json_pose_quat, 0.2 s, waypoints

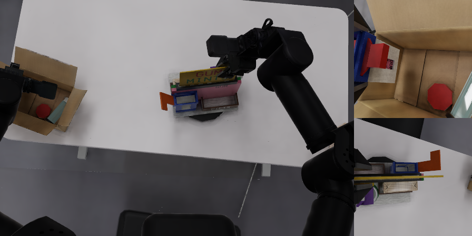R 550 -56 274, -12 40 -91, 97 26 -2, 20. L 468 593 151, 25 41 -88, -97 11 -22, 69. Camera 130 17 1420, 22 3 -97, 14 -99 0
{"right": {"position": [0.550, -0.056, 0.274], "rotation": [0.175, -0.596, -0.774, -0.125], "gripper": 0.020}, "left": {"position": [0.468, 0.593, 0.151], "rotation": [0.238, -0.662, 0.707, 0.067], "gripper": 0.069}}

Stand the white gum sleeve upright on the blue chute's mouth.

{"right": {"position": [0.553, -0.068, 0.300], "rotation": [0.175, -0.597, -0.772, -0.126], "gripper": 0.024}, "left": {"position": [0.467, 0.587, 0.189], "rotation": [0.233, -0.657, 0.714, 0.058], "gripper": 0.028}}
